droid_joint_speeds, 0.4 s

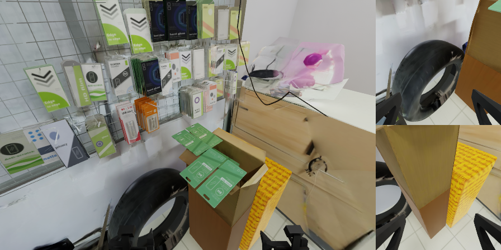R joints 31 -3 -2 125 -5 -27 0, 440 -235 1091, 92 2 -40, 1 -100 -3, 89. L joints -31 4 2 -127 4 27 -1, 443 244 1110, 93 1 -37, 0 -100 0, 89. Torso joints -345. Base. Camera 151 59 1737, 84 1 -54, -1 -100 -2

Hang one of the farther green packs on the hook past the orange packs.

[0.00, 0.00, 0.00, 0.00, 0.00, 0.00, 0.00, 0.02, 0.00, 0.00, 0.00, 0.00, 0.00, 0.00, 0.00, 0.01, 0.000, 0.040, -0.028, 0.000]
